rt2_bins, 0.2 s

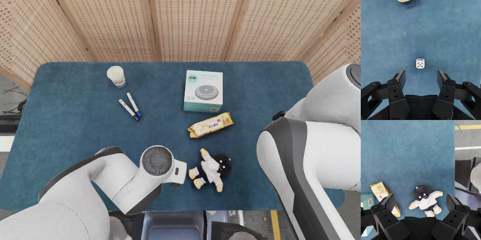R 322 -255 299, -3 -2 -100, -100 -2 3, 85. L 243 90 72, 2 11 -99, -100 8 -1, 52. Camera 159 -9 851, 37 4 -93, 10 -99 0

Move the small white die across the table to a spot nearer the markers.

0 128 128 128 128 128 128 0 128 128 127 128 128 128 98
